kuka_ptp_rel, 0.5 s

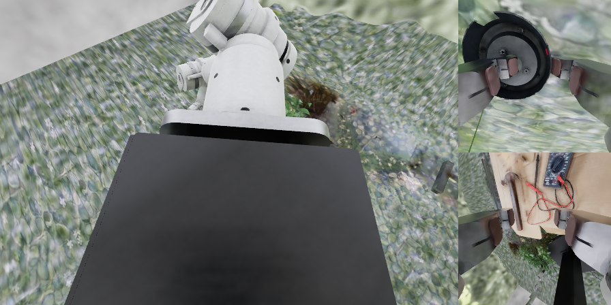R joints 66 58 99 92 -16 47 48, 519 -312 863, 35 30 -89, -68 -57 -46, 101. L joints -47 -53 133 -30 -21 -24 84, -177 782 14, 1 0 -100, -86 51 -1, 61. Torso joints 27. Base. Head 95 62. Camera -4 64 1236, -4 47 -88, 100 9 0

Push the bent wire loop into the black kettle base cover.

R: GRIP(100.5)
L: PTP_REL {A1 1.36, A2 0.82, A3 -1.34, A4 -2.63, A5 -0.22, A6 1.26, A7 0.79}
L: GRIP(59.7)
